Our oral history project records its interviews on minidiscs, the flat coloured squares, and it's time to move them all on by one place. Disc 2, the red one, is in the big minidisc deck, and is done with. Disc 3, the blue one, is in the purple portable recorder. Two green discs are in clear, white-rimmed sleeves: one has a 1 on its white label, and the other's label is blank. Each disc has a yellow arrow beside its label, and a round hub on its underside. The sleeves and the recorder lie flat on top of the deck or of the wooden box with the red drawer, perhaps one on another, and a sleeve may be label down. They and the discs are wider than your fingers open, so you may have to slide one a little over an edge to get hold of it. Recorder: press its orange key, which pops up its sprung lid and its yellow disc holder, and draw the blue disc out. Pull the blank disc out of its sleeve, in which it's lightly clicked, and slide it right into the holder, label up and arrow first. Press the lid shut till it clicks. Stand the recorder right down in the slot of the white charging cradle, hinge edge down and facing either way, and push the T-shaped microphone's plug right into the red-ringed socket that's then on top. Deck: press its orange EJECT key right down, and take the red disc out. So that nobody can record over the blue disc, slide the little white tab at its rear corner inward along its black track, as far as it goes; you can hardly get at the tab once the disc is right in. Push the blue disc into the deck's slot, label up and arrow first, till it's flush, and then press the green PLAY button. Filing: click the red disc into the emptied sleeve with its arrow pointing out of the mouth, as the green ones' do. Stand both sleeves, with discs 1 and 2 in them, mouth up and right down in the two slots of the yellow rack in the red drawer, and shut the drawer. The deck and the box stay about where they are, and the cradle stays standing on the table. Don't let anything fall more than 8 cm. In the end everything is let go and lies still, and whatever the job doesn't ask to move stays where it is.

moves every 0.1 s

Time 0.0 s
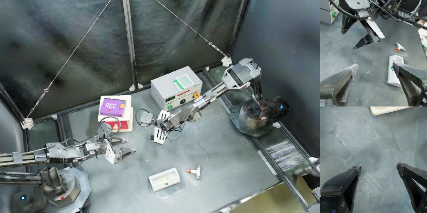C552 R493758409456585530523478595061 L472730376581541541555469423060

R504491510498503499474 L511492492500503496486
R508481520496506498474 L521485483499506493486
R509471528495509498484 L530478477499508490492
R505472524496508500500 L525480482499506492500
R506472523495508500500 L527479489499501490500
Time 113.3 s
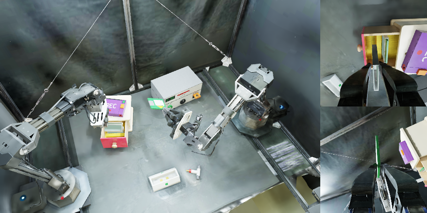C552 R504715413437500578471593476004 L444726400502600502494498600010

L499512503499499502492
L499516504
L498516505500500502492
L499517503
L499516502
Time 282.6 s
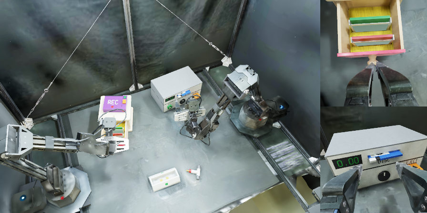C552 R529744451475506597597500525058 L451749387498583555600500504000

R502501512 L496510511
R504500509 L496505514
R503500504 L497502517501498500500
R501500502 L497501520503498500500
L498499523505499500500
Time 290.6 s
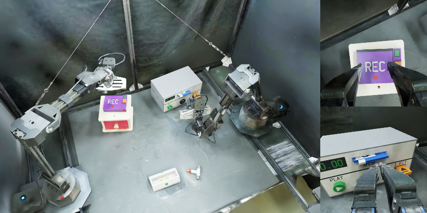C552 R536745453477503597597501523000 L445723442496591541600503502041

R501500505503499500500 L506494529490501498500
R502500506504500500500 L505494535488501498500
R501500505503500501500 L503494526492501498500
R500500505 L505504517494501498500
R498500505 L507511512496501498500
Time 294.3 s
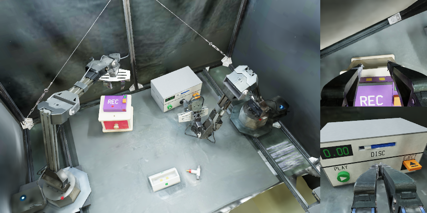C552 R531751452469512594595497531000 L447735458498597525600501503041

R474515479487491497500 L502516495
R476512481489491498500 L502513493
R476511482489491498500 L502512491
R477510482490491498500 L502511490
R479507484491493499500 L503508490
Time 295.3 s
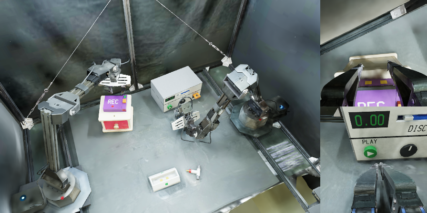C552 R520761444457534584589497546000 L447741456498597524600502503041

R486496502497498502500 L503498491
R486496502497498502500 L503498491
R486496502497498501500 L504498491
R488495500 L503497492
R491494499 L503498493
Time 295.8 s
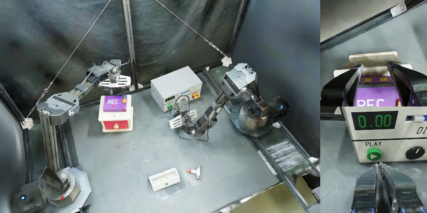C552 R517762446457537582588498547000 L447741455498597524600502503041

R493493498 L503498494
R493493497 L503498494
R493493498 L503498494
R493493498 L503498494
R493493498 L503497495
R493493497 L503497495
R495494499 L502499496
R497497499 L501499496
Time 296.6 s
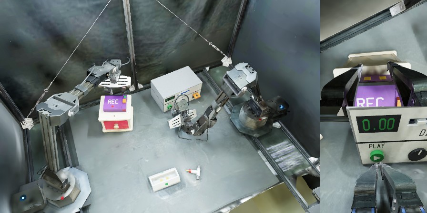C552 R516761445456537582588499548000 L447741454498597524600502503041

R498497500 L501499496
R498498499 L502499496
R498498499 L502499497
R498498499 L501499497
R498498499 L502499497
R498498499 L501499497
R498498499 L501499497
R499498500 L501499497
R499499500 L501499497
L501499497
L502500497
L501500498
L501500498
L501500498
R499498502500500501500 L501499492
R498498504 L501499486
R497498506 L502499482
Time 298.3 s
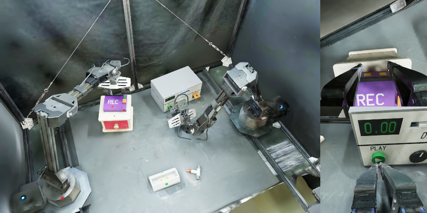C552 R515761446455536581587500549000 L447740451498597524600502503041

R497499506 L502500481
R497499506 L503501479
R497498504 L503503479
R497499505 L503503479
R497499506 L502504478
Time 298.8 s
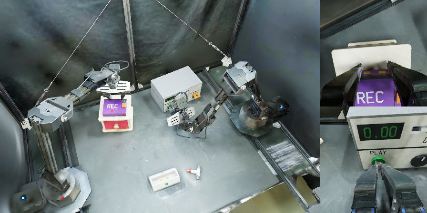C552 R514760448455537581587500549000 L448739444498597525600501503041

R498499505 L503504479
R499499503 L502505482
R499498503 L502505484
R499499503 L502505488
R499499503 L501505489
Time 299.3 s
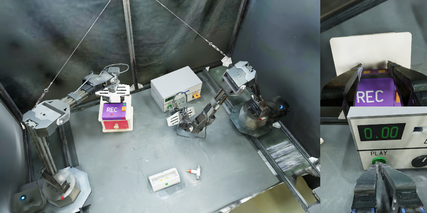C552 R514761448454537581587500549000 L448739440498597526600501503041

R499498503 L501505488
R499498503 L502506487
R499498503 L502506486
R500499503 L502506489
R499498503 L502506492
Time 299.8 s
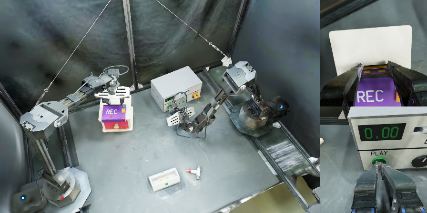C552 R513761448454537581587500549000 L448739437498597526600501503041

R500499503 L502506494
R500499503 L502506494
R500499503 L501505496
R500499503 L501504497
R499498503 L501503498
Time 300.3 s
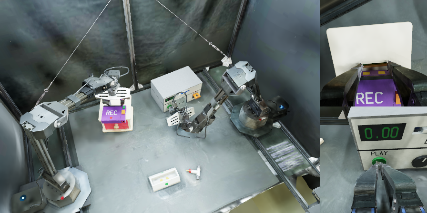C552 R513761448454537581587500549000 L448740436498597525600502503041

R500499503 L500502499
R500499503 L500502499
R500499503 L500502499
R500499503 L500502499
R500499503 L500502499
R500499503 L500502500
R500499503 L500502500
R500499503 L500502500
R502499498 L500501498
R504499494 L500501497
R506499491 L500502496
R505500491 L500501497
R505501489 L500499498
R506502487 L500498498
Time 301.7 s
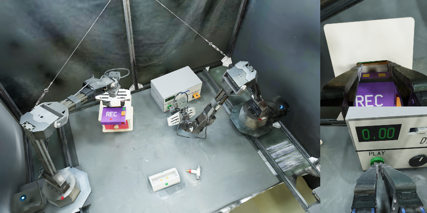C552 R515760448456536582588500547000 L448741434497597524600502502041

R506502484 L500497498
R507502484 L500498497
R506503484 L500497498
R505503487 L500498499
R504502490 L500498500
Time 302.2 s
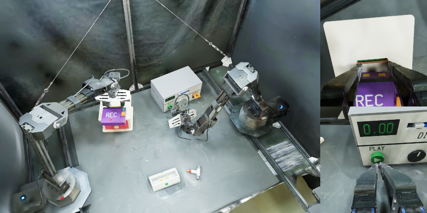C552 R516760445456536582588500547000 L448741433497597524600502502041

R504502492 L500497500
R503503491 L500497500
R503503492 L499497500
R503503492 L500497500
R503503492 L500498501
R503503492 L500498501
R503503492 L500498501
R503503493 L500498501
R503503496 L500498500
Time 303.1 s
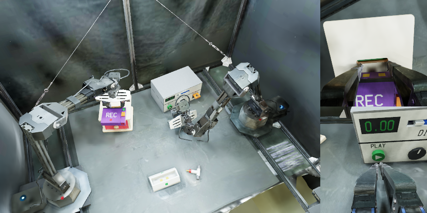C552 R516760443455536582588501548000 L448741433497597524600502502041

R502502498 L500498501
R502501500 L500498501
L500498501
L500498501
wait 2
R497496487501495494536 L500489504
R494491475503490488536 L501480507
R491487466504486484527 L502468506501502501500
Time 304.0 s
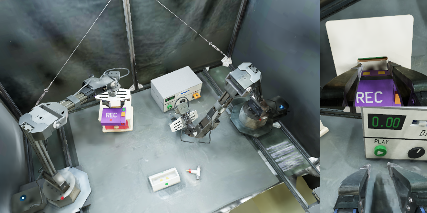C552 R517759438453539579583490554032 L448738433496597523600503503041

R488484463504486484508 L502460503503503501500
R489485465504486483500 L504467490506508505509
R491486467503487484500 L506477480509513509509
R492486468503487484500 L508486474510517512505
R493487468503486484500 L506493472509517513500
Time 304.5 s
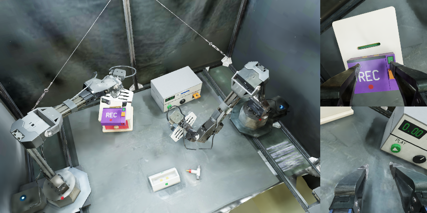C552 R514754424449547572563463569036 L451728426490594532598515487049

R494488470504486484500 L503496475509516514500
R496488471504486485500 L501497478510516514500
R497488472503486485500 L500498480510516513500
R497489473503486485500 L500499481510516513500
R497489474503485486500 L500500484510515513500
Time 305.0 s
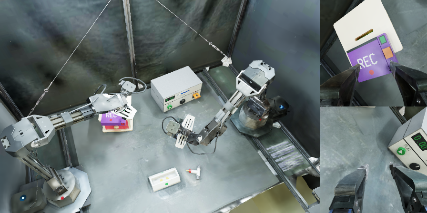C552 R515751414447555565533443575036 L453727415483586548587536467049

R498489474504485486500 L500501484510516514500
R499490474504484486500 L498501486509516514500
R499489474503484487500 L498502487509516514500
R499489475503484487500 L497503489509515514500
R499489475503484487500 L497504489510515514500
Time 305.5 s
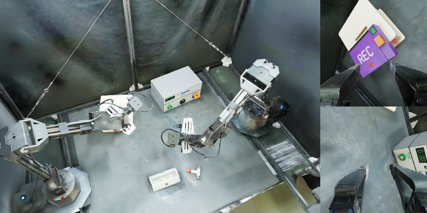C552 R517748405447562557499432573036 L453728408481575564567557453049

R499491475504484487500 L497504491510515514500
R500490476503483488500 L496505492510516514500
R500490476503483488500 L495506494510516514500
R500490476503483488500 L496506495510516514500
R501491477503482489500 L496507496510515514500
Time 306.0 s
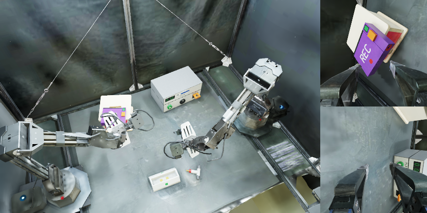C552 R519746397448569550465429561036 L452730404485561578541575448049

R501491477503482489500 L495508497510515515500
R501491478503482489500 L495509499510516514500
R501491478503482489500 L494510501509516514500
R502492478503481490500 L493512504509516514500
R502492478503481490500 L492513505510516514500
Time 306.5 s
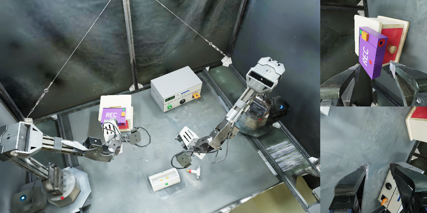C552 R522745390449575543439434543036 L450733403494550587515586452049

R502492478502481490500 L494509504506510510500
R501492479502481490500 L496506503503505506500
R501492480502481491500 L498503502501501503500
R502493479502481491500 L498503502
R502493479503480491500 L498503502
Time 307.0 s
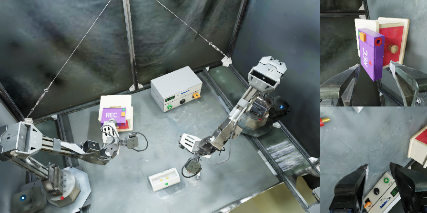C552 R525744383453581534417446514036 L449734404499545589505589455049

R502492479502480492500 L498503502
R502493480502480492500 L498503502
R503493480502479492500 L498503502
R503494481502479492500 L498503502
R503494481502479492500 L498503502
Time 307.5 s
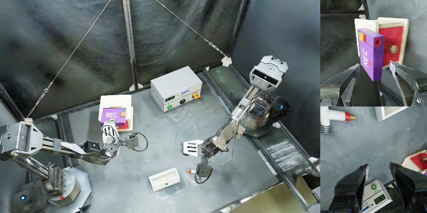C552 R528744378457586526410460482036 L449735404499545589504589455049

R502494481501479493500 L498502502
R503494482501479493500 L498502501
R503495482501480493500 L498501501
R503496482502479493500 L498500501
R503496482501479494500 L498500501
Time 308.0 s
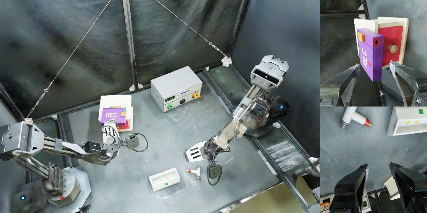C552 R531745373462590519417475451036 L449735404499545590503590456049

R503496483501479494500 L498500501
R503496483501478494500 L498500501
R504497484501478494500
R504498485501478493500
R504499486501478493500
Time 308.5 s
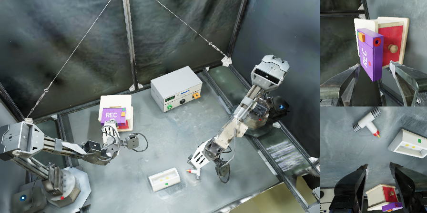C552 R534746369468594513436488424036 L449735404498544590503590456049

R503500488501479494500
R503502489500479494500
R503503491500479494500
R504506493501479493500
R504512496502480493500
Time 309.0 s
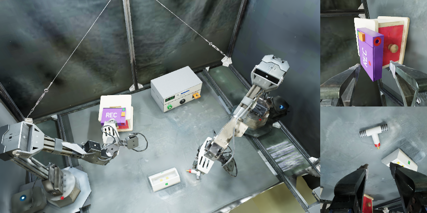C552 R537748365474596506465497406036 L449735404498544590503590456049

R504516497502481493500
R502516498501487495500
R499516499500494497500
R498516500
R498515500
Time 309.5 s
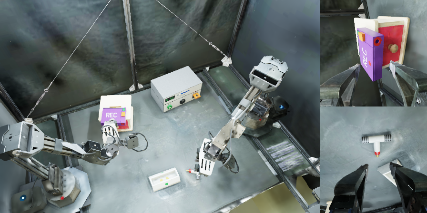C552 R539753364478597504479499402036 L449735404498544590503590456049

R498514501
R498514500
R498514501501499499500
R497513501
R497511501
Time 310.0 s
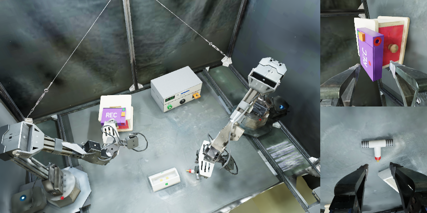C552 R539757364478598504480500402036 L449735404498544590503590456049

R497507500
R497505500
R498505501
R498505501
R497504500
R497504500
R497504500
R497503500
R497504500
R497503500
R497503500
R497504500
R497503500
R495512500499499499500 L499502501508500500500
R493520499499498499500 L498504502515499501500
R495522501 L498505501520500502500
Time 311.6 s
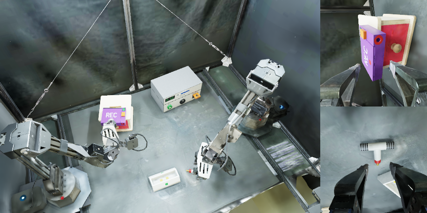C552 R538761364479598504481499402036 L447736405496534594505594466049

R497519500 L501505499521501503500
R498516501 L500505499522501503500
R499514501 L499505499522501504500
R499513501 L499503503517501503500
R498512501 L500501506512501503500
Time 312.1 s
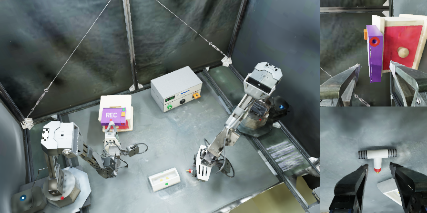C552 R538766364479598503482499402036 L448738406496505600501600495049

R499510502 L499500508506501501500
R499506502 L497499510503499500500
R499504502 L498499509
R498503501 L499499509
R498503501 L500498507
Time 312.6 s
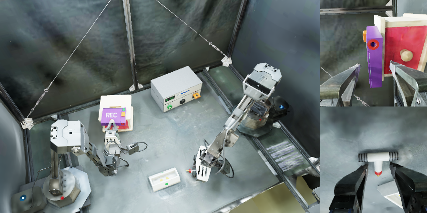C552 R538768364479598503482500402036 L447739410496502600499600498049

R499502501 L500498507
L501499507
L500499506
L500499504
L501499502
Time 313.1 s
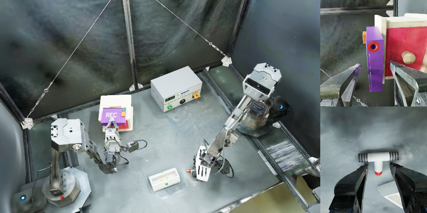C552 R538768364479598503482500402036 L447739412496502600500600498049

hold
hold
hold
hold
hold
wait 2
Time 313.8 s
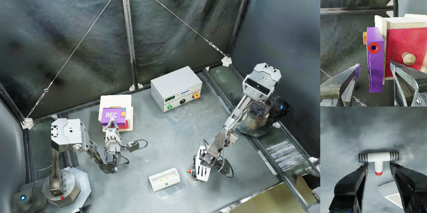C552 R537768364479598503482500402036 L447739413496502600500600498049

R499500500501500500470 L500499500500500500460
R499500500501500500470 L500499500500500500460
R500500499500499500482 L500499500500500500464
R500499497499499500494 L500499500500500500478
R500499498500499500494 L500500500500500500478
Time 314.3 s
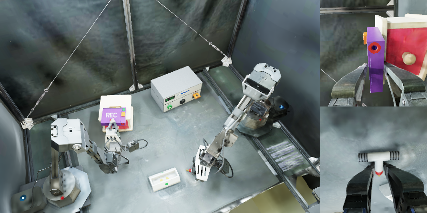C552 R537768365479598504482500402014 L447739413496502600500600499023

R501499497500499500494 L500499500500500500478
R500499497
R500499497
R500499497
R500499497
R500499497
R500499497
R500499497
R500499497
R500499498
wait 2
R500487499 L501490497
R500476499 L501480494
R504468501499502498490 L506476489496500499490
R508464503498504496490 L513477485491500498490
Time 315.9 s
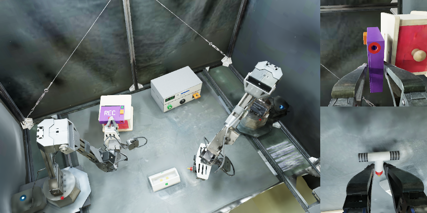C552 R539763365482598505481502402014 L447732411493504600499600496023

R517473509496507490490 L521481482485499496490
R524484513495509485490 L527483481481499494490
R527492516495511483490 L529487480479498493490
R530496517495512482490 L530489479479498493490
R530496515494512482490 L531491479479498494490
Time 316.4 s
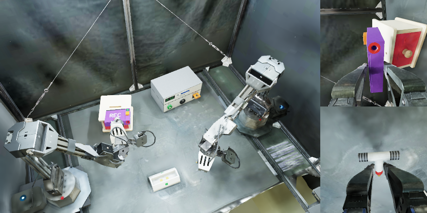C552 R549759370506600500468502405014 L456726404489533594506594468023

R529496515494513481490 L532492479479498494490
R527494513493513481490 L532492479479498493490
R525492511492513482490 L532493479479498493490
R524490509492512483490 L533494479479498493490
R523490508491512483490 L533494479479498493490
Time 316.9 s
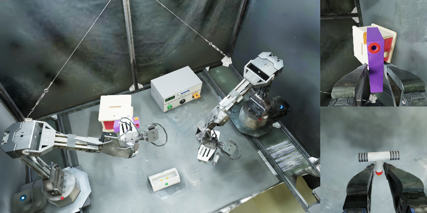C552 R559757375531594487452504412014 L467724395488562577515578439023

R521488506490513483490 L533497480479498495490
R519487505489514483490 L531499481479497495490
R516485503488514484490 L530500482479496495490
R514484502488514485490 L530501482479497495490
R511483501487514486490 L531502482479497495490
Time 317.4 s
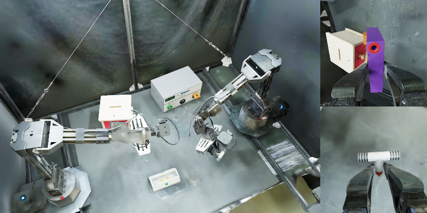C552 R565753377548581465436504423014 L478724386488585552523553419023

R509481501487514487490 L531503482479497494490
R506481501486514487490 L531504482479497494490
R504480501486514488490 L532505482479497494490
R500479501485515489490 L532508482479497495490
R498478501485515489490 L532509482479497495490
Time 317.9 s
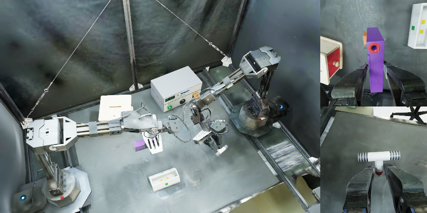C552 R565746378550562440422502437014 L489728377491597521531523408023

R496477503485516490490 L532511481479497494490
R494477504484516491490 L531512481479497494490
R491477505484516492490 L522508489486498495490
R490478507484517493490 L514502496494499496490
R489479508486516494490 L509498500499500497490
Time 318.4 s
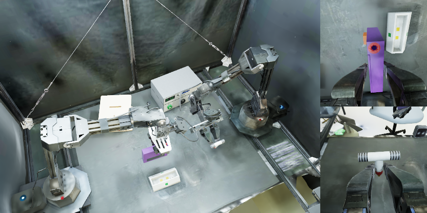C552 R560738380538541417409500458014 L496732372495600499536501407023

R489482509487514495490 L508497500
R491484508489512496490 L507498500
R496489504493507497490 L507498500
R498492503495505498490 L507498500
R498492503495505498490 L507498500
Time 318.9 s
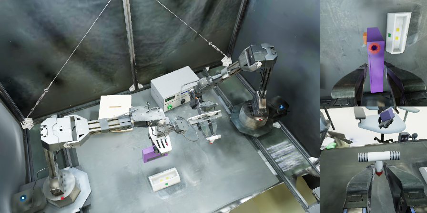C552 R556733383528531409405499470014 L496732372495600499536501407023

R498492504494506498490 L507498500
R497492504494506498490 L507498500
R497492504494505498490 L506498500
R497492504495505497490 L504499500
R499494503496504497490 L502499500
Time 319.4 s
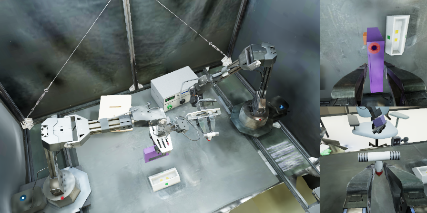C552 R553730385521524405402498478014 L498731372497600500536501407023

R501497501497503498490
R502498500498502498490 L501499499
R503498500
R503498500
R502498500 L501499499
R503498500 L501499499
R503498500
R503498500
R503498500
R503498500
R503498500
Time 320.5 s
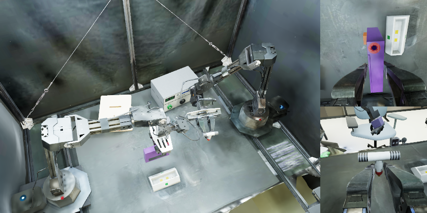C552 R553730385519522404402499480014 L498731372497600500536501407023

R502498500
R502498499
R502499500
R502498499
L505503487501500497490
L510507475502499493490
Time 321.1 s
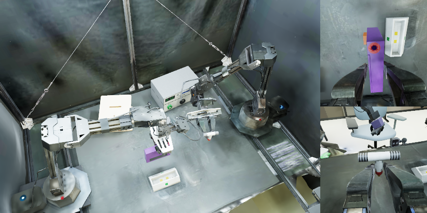C552 R554730385519522404402499480014 L499732371499600500536501407023

L511509464502499491490
L509509463502500492490
L505507473502500495490
L503507480502500496490
L501507484501499497490
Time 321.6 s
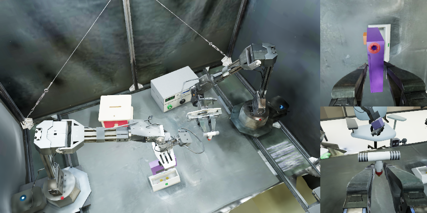C552 R554730385519521404402499480014 L504735360509600503536500407023

L501506485501499496490
L501505486501499497490
L500505488
L499504490501500499490
L497507494
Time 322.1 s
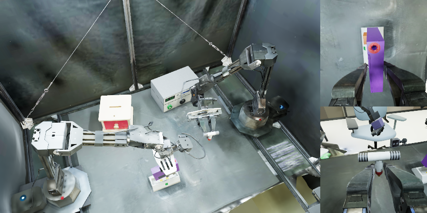C552 R554730385519521404402499480014 L506737355514599504537499407023

L496509497
L496510499
L497509499
L497506499
L496505498
